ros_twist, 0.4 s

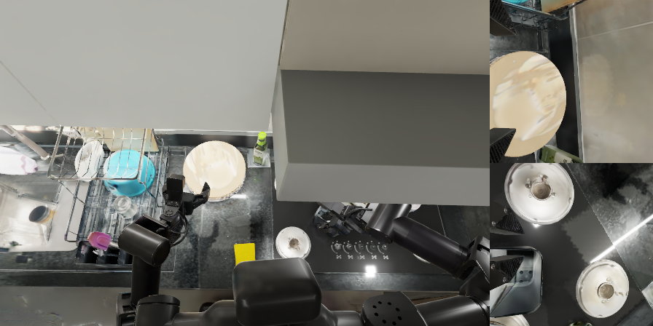R 354 -246 110, 24 25 -94, 82 -58 5, 27. L 476 226 210, 80 -12 -59, -15 -99 0, 103. Camera 36 54 1279, 43 -1 -90, -1 -100 1

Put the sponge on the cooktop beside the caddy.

right_twist: {linear: {x: -0.100, y: 0.039, z: 0.120}, angular: {x: -0.02, y: 0.04, z: -0.24}}
right_gripper: {position: 0.078}
left_twist: {linear: {x: 0.000, y: 0.000, z: 0.000}, angular: {x: 0.00, y: 0.00, z: 0.00}}
left_gripper: {position: 0.103}
